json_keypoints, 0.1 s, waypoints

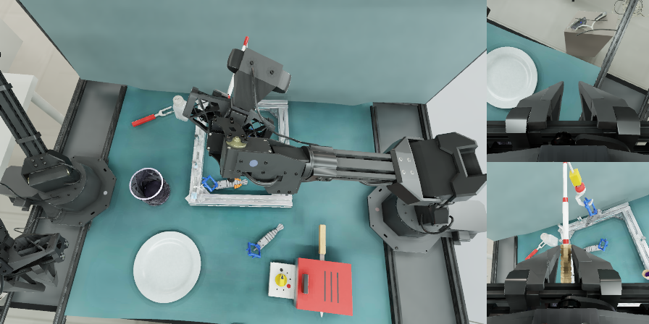R 125 31 350, 80 13 -59, -12 -92 -38, 14. L -235 364 215, -52 -23 -82, -41 91 1, 19. Camera -175 -21 802, 36 2 -93, 7 -100 1
{"right": {"points": [29.4, 14.5, 420.4, 127.2, 46.4, 356.2, 122.9, 14.7, 343.3]}, "left": {"points": [-172.5, 391.4, 313.7, -242.9, 382.2, 215.0, -227.0, 346.3, 214.8]}}

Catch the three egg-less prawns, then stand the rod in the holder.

{"right": {"points": [27.3, 4.6, 441.3, 119.8, 37.3, 371.5, 118.9, 18.6, 364.4]}, "left": {"points": [-170.8, 392.0, 312.3, -242.5, 382.0, 214.5, -225.9, 345.5, 214.3]}}
